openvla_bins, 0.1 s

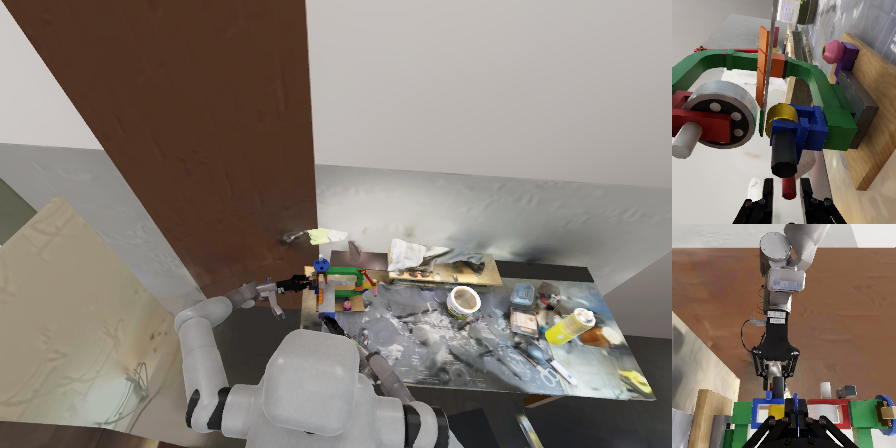R -52 346 1114, -71 -53 46, 1 -66 -75, 2. L -109 239 1243, 97 -16 19, 0 76 65, 24. Camera 1193, 2 -65 -76

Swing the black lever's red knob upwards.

128 128 128 128 128 128 0 123 129 127 128 128 128 91
